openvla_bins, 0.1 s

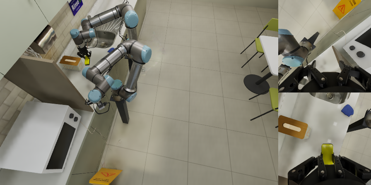R -533 -346 1386, 1 49 87, 99 -11 5, 34. L -344 59 1089, -27 12 95, -82 50 -30, 88. Camera 1293, 0 -49 -87

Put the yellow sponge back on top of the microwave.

128 128 128 128 128 128 1 128 128 128 128 128 128 255
